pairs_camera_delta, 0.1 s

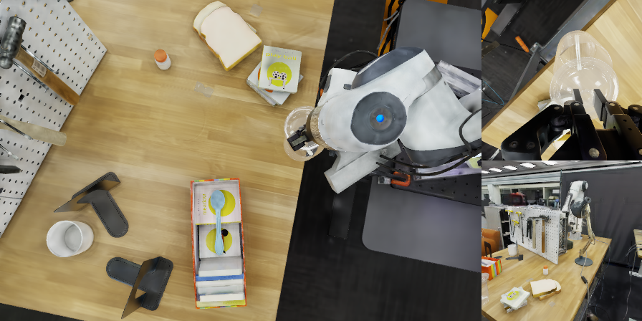R 139 -66 923, -11 -3 99, -84 53 -7, 20. Camera 1063, 0 -13 -99

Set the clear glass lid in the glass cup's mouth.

position x=-2 y=+0 z=+2 rotation rx=+0.0 ry=+0.3 rz=-0.2 grip=-20
